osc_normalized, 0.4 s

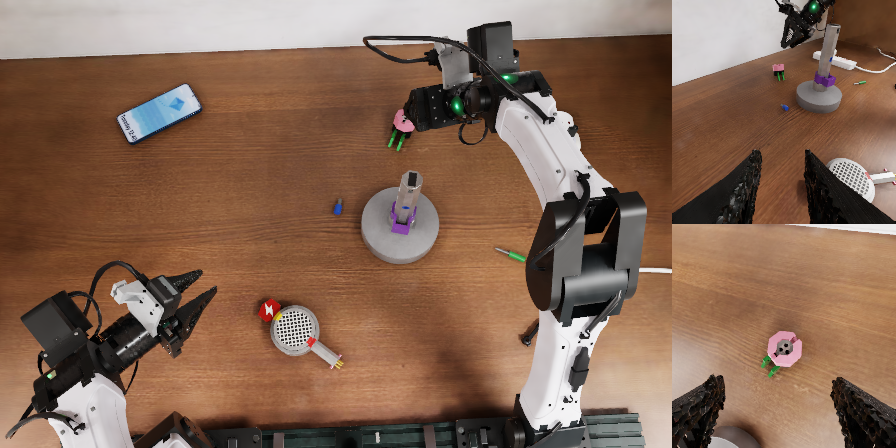R 539 -145 119, 46 37 -81, 31 -92 -24, 72. L 226 213 176, 65 -71 -27, -74 -68 0, 33. Camera 33 24 906, 35 0 -94, -4 -100 -1

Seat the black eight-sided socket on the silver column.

[0.029, 0.022, -0.050, -0.003, -0.002, -0.002, -0.53, 0.000, 0.000, 0.000, 0.000, 0.000, 0.000, 0.29]
